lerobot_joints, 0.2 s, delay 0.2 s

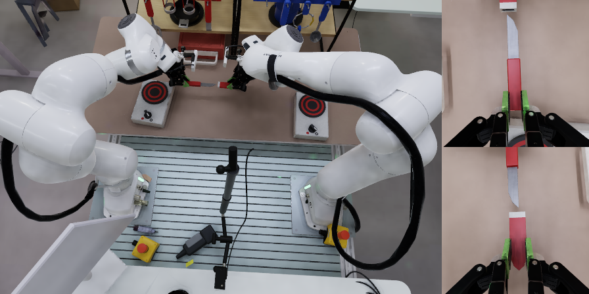R joints 33 -9 9 -142 48 149 -84, 363 -10 103, 2 56 -83, 100 -3 0, 22. L joints -8 -22 -15 -151 -41 132 97, 364 167 103, -2 -44 -90, -100 3 0, 18. Camera -303 9 1130, 36 1 -93, 4 -100 1
{"right_j1.pos": 33.5, "right_j2.pos": -8.5, "right_j3.pos": 9.0, "right_j4.pos": -142.3, "right_j5.pos": 48.2, "right_j6.pos": 148.8, "right_j7.pos": -84.2, "right_grip.pos": 26, "left_j1.pos": -8.1, "left_j2.pos": -21.9, "left_j3.pos": -14.7, "left_j4.pos": -151.4, "left_j5.pos": -40.9, "left_j6.pos": 132.1, "left_j7.pos": 97.2, "left_grip.pos": 20}

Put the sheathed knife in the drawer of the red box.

{"right_j1.pos": 33.3, "right_j2.pos": -8.5, "right_j3.pos": 9.1, "right_j4.pos": -142.3, "right_j5.pos": 48.2, "right_j6.pos": 148.8, "right_j7.pos": -84.1, "right_grip.pos": 0, "left_j1.pos": -8.5, "left_j2.pos": -21.2, "left_j3.pos": -15.6, "left_j4.pos": -150.9, "left_j5.pos": -41.3, "left_j6.pos": 132.9, "left_j7.pos": 96.5, "left_grip.pos": 0}
